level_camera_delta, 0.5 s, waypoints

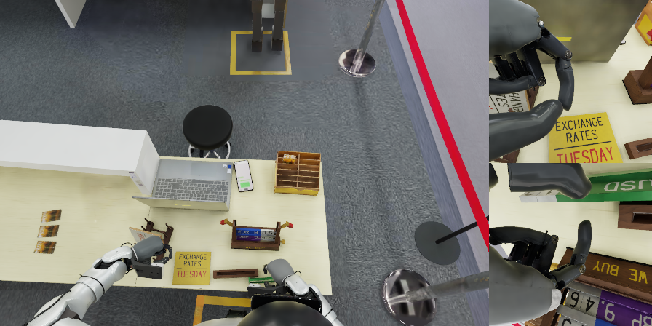R 80 1320 200, -32 95 1, -5 -2 100, 28, tips 68 94 118, 66 121 143, 46 91 76, 21 106 83, 1 113 79. L -277 1179 238, 56 79 -25, -47 6 -88, 0, tips 58 -117 75, 55 -127 120, 32 -104 59, 13 -114 66, -8 -116 61. Camera 1385, 0 88 47, 100 0 0

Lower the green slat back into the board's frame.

R501506496499499499503t500500500i500500500 L500500500500500500500t500500500i500501500
